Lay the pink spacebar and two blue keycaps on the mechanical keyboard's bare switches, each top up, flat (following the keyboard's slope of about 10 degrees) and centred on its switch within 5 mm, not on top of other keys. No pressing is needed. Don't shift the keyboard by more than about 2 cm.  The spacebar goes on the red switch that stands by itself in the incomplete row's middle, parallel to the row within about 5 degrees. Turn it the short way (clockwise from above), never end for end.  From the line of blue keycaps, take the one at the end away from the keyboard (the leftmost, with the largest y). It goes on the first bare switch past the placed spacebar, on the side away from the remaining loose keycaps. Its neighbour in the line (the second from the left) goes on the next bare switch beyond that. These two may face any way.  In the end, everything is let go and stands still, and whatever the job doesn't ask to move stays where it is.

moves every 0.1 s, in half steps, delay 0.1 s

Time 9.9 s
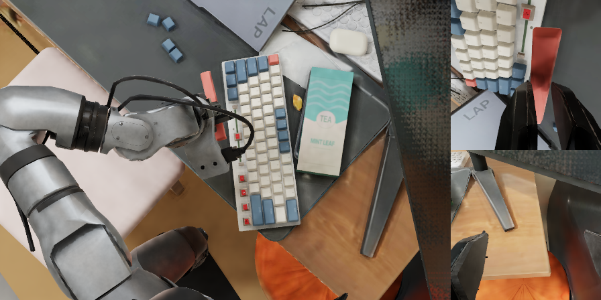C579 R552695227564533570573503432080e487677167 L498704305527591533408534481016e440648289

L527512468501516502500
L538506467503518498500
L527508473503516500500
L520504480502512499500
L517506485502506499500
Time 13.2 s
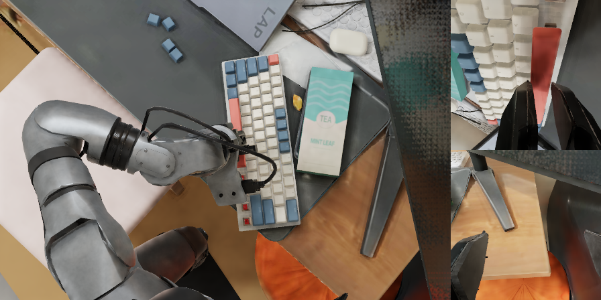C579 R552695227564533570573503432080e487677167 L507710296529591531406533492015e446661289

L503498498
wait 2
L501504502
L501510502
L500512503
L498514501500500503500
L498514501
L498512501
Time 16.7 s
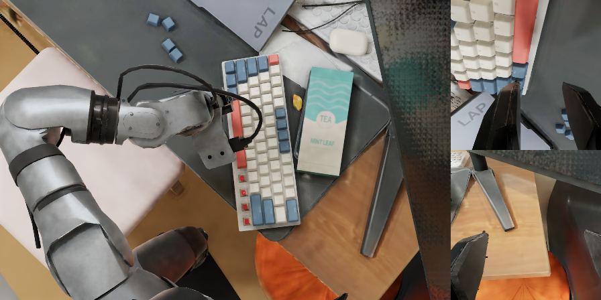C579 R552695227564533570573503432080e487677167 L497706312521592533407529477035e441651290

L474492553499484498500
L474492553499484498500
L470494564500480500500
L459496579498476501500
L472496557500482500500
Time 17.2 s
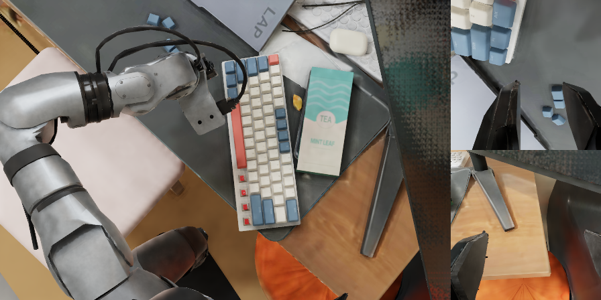C579 R552695227564533570573503432080e487677167 L490706325515593534411527464035e441648290

L472500553497484500500
L467502561498482501500
L456504572497476502500
L463504551498482504500
L464506546498484504500
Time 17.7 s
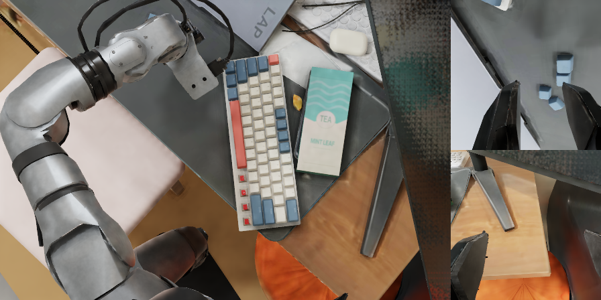C579 R552695227564533570573503432080e487677167 L484707338510593535416527453035e444650291

L469508542500486503500
L468508545500486503500
L468506538500486503500
L476504528500490503500
L481506521498494501500
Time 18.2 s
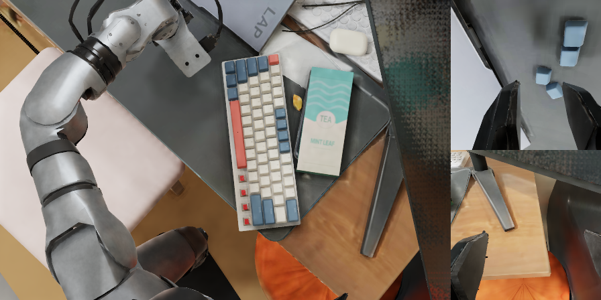C579 R552695227564533570573503432080e487677167 L479709346506594534420525445035e448653293

L486506518
L486508515
L486508515
L489508515
L489508515
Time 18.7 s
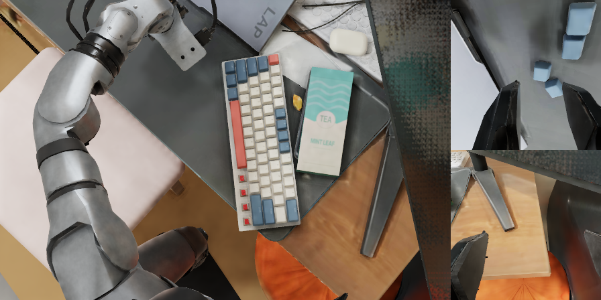C579 R552695227564533570573503432080e487677167 L477712350505594534421524444035e452655293

L488506511
L490500507
L494496505
L497496502
L498496504
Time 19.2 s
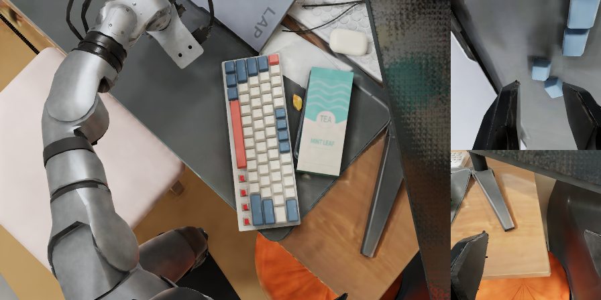C579 R552695227564533570573503432080e487677167 L476713350504594533420524444035e454655294

L498494504
L498494504
L498494504
L498494504
L496494505
L496494505
L496494505
L497496502
L498496504
L500496503
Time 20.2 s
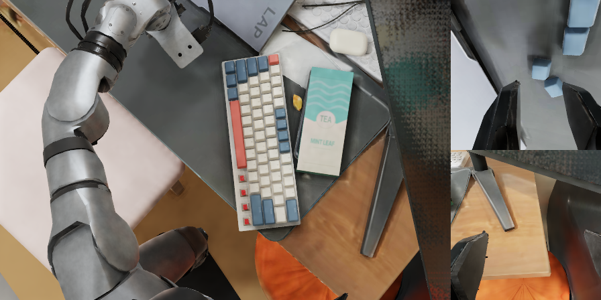C579 R552695227564533570573503432080e487677167 L476713351504594534420524444035e454655294

L498496504
L498496501
L498496501
L498496501
L498494504
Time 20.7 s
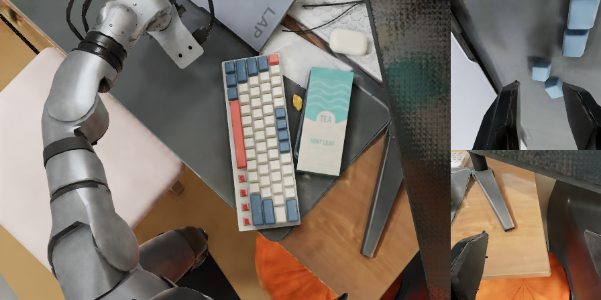C579 R552695227564533570573503432080e487677167 L476713350505594534420524445035e454656294

L498496504
L495496504
L498494504
L500494503
L500496503
L500496503
L498504504502498499496
L498510504
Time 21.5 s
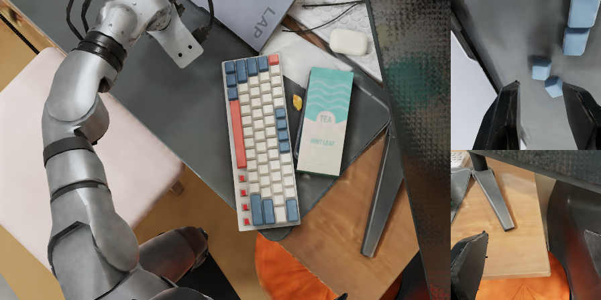C579 R552695227564533570573503432080e487677167 L476713351505594534421524444034e454656294

L498508504
L498510504
L498510504
L498512504
L495512504
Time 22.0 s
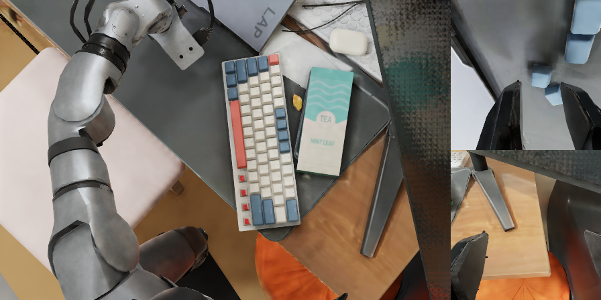C579 R552695227564533570573503432080e487677167 L476716351505594534421525444032e455657294

L497512502
L497510502
L497506502
L497502502
hold
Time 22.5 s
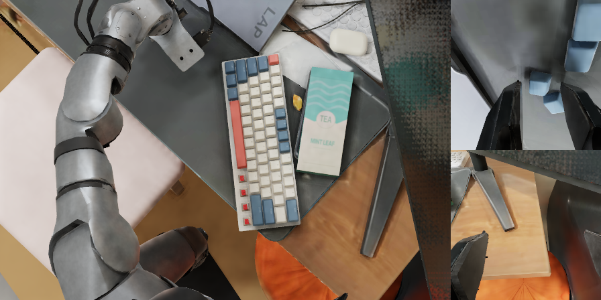C579 R552695227564533570573503432080e487677167 L476718351505594534421525444031e458658294

hold
hold
L498500501497500500494
L498500501497500500494
L494500499498500501488
L493500497501500502488
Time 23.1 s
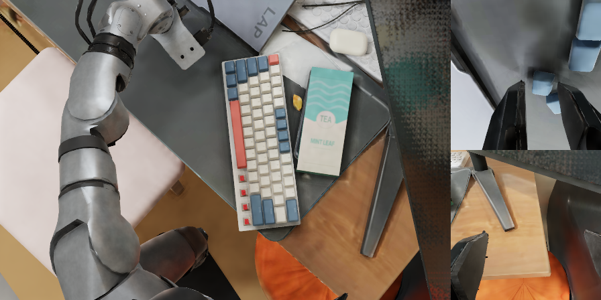C579 R552695227564533570573503432080e487677167 L476718351505594533421524444024e459657294

L498498501500500500488
L501496504502498499490
L497496502500498500491
L497500500500500500494
L497496502500498500494
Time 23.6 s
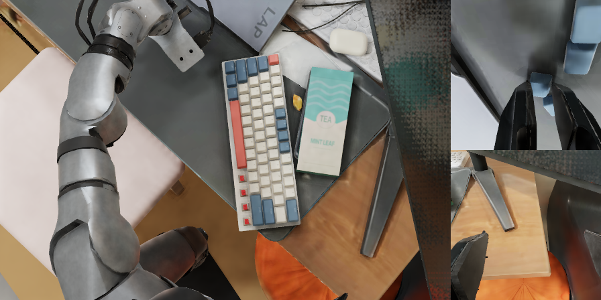C579 R552695227564533570573503432080e487677167 L476719351505594533420524445016e459658294

L495496504500498500504
L497496502
L497498502
hold
hold
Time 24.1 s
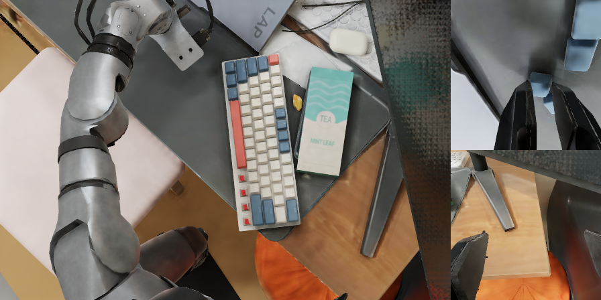C579 R552695227564533570573503432080e487677167 L476718351505594533421524444016e459657294

hold
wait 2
L500488497
L504476495
L516462478502502496500
L525452467503506493500
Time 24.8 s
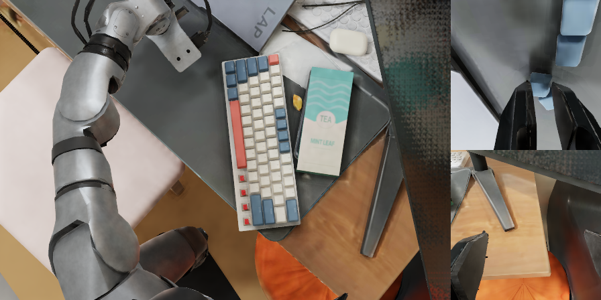C579 R552695227564533570573503432080e487677167 L474716350503594533420522444016e454656293

L541452448502512489500
L557454439502514486500
L548462443501512487500
L548466440503514488500
L546470437503514488500
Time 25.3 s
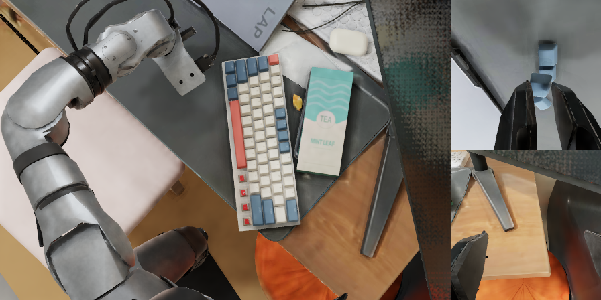C579 R552695227564533570573503432080e487677167 L479710338508594532416523452016e443651291

L548472430503516488500
L541474458503510488500
L538476457505510489500
L537480449506512491500
L540482432504516492500
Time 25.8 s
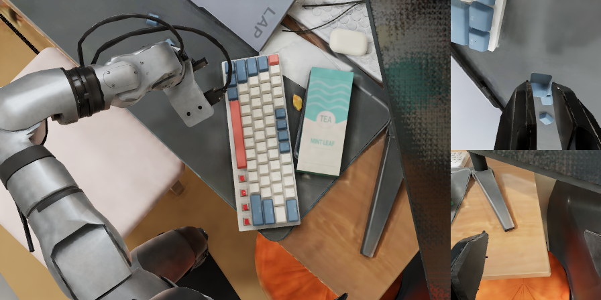C579 R552695227564533570573503432080e487677167 L486708324516594531412528461016e439646289

L534482458504510492500
L531484458504510492500
L531486450505512494500
L534490431505516494500
L523494454504510495500
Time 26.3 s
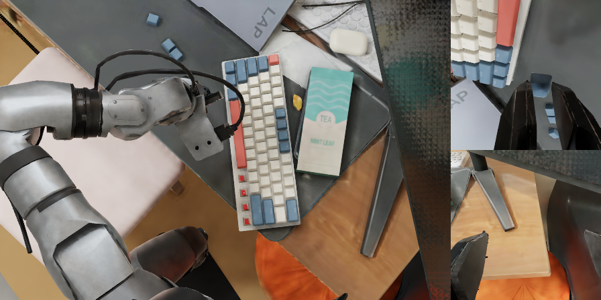C579 R552695227564533570573503432080e487677167 L494705309524592530410533471016e438646288

L521496450502512496500
L525498442502512496500
L535496425504516495500
L521498450503510498500
L515502449503512498500
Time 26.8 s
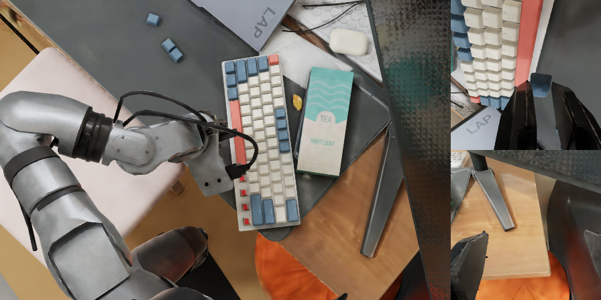C579 R552695227564533570573503432080e487677167 L501704296530591528409536480016e440653289

L518504440503514498500
L532502428503516493500
L518500450502510496500
L514504458503508498500
L514506458503508498500e515546484
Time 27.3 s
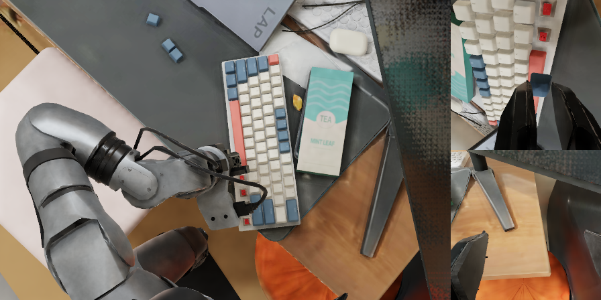C579 R552695227564533570573503432080e487677167 L505706285534591526408538488016e444662288

L518504457502510496500
L511504467503508498500
L510502476503506498500
L508504480
L505506484
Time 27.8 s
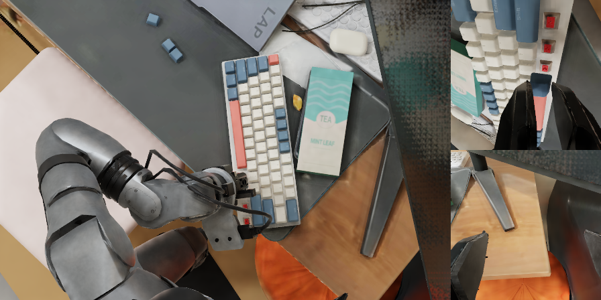C579 R552695227564533570573503432080e487677167 L508707278536590525408539494016e448670285

L507508485
L507508485
L507508485
L505508486
L505504489
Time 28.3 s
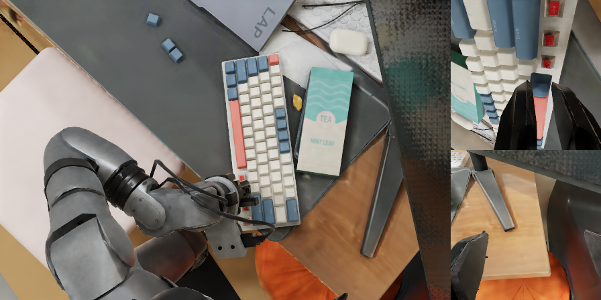C579 R552695227564533570573503432080e487677167 L509710275536590525408539494016e450673283

L503500493
L501496494
L501496494
L501496494
L501496494
L501496494
L501496494
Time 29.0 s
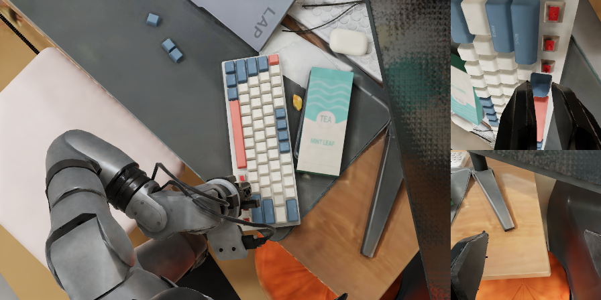C579 R552695227564533570573503432080e487677167 L509710275536590526408539494016e450674283

L500496493
L501498494
hold
hold
L499506498
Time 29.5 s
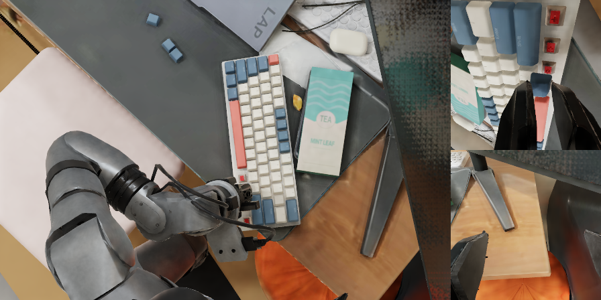C579 R552695227564533570573503432080e487677167 L509710274537589525408540494016e450674282

L500512500
L500514500
L499514498
L498516497
L499514498
L499510498
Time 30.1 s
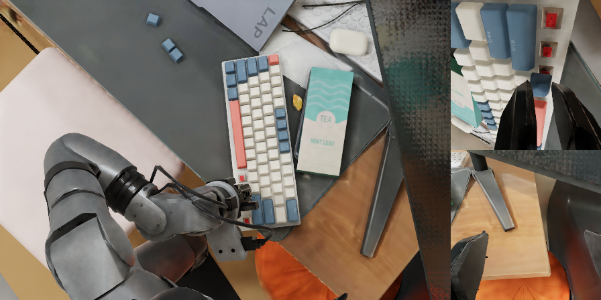C579 R552695227564533570573503432080e487677167 L509713275537589526409540494016e449675282

L500506497
L500504497
L499504498
hold
hold
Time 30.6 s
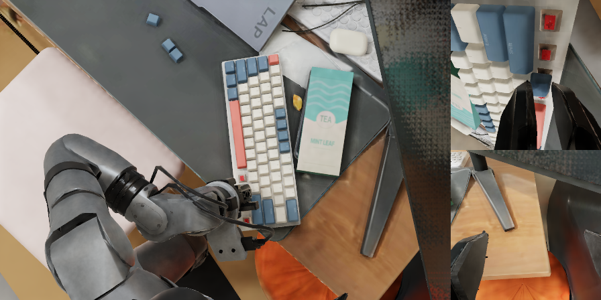C579 R552695227564533570573503432080e487677167 L510713274537589525409540494016e449675281

hold
hold
L499502498501498502514
L499500498501498502508
hold
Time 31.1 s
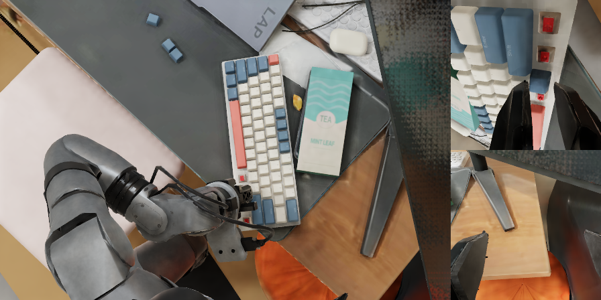C579 R552695227564533570573503432080e487677167 L509714274536590525408539494026e449675281

hold
hold
hold
hold
hold
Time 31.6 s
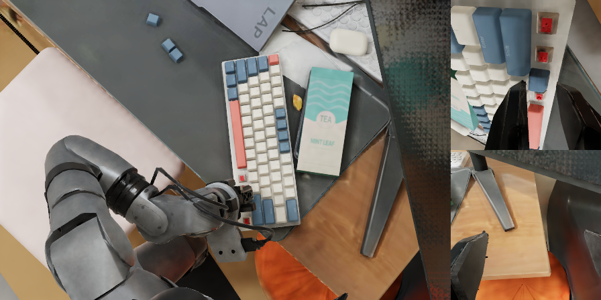C579 R552695227564533570573503432080e487677167 L509714274536590526408539493024e449675281

hold
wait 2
L498490504499500498516
L497478507499500498516
L492474516498494497509
L489474523496488495500
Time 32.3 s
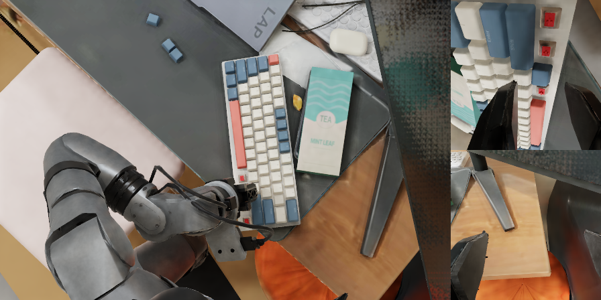C579 R552695227564533570573503432080e487677167 L509711275537589525409540493039e449674282

L485478531494478492500
L485480533492470489500
L482482540489462485500
L481484546489460485500
L480486547488458484500
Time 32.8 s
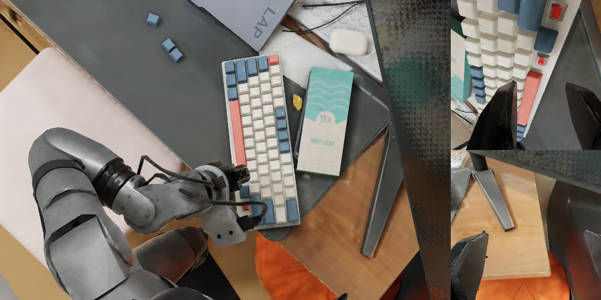C579 R552695227564533570573503432080e487677167 L505707282538588528416546471040e444671282

L481488548490458483500
L481490548490456483500
L480490551491456484500
L478490551491456484500
L478492551491458484500
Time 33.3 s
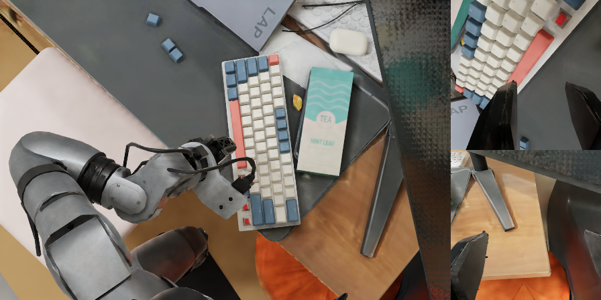C579 R552695227564533570573503432080e487677167 L501705291539586532433550445040e439669280

L478492551493458483500
L479494552493456483500e486520471
L477494554491456484500e492524469
L475496555491456484500
L473496554492458486500
